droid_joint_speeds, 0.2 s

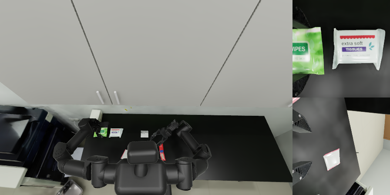R joints -28 -40 44 -80 -13 -41 89, 291 -72 121, -48 69 -54, 62 70 34, 62. L joints -34 69 -52 -94 -6 16 -67, 398 400 39, 0 -17 -99, -100 0 0, 90. Camera -97 -40 1403, 55 3 -83, 2 -100 -1

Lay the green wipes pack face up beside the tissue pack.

[0.00, -0.25, 0.04, -0.42, 0.51, -0.14, -0.10, 0.43, -0.08, -0.17, -0.22, 0.03, -0.56, 0.35, -0.04, 0.29]
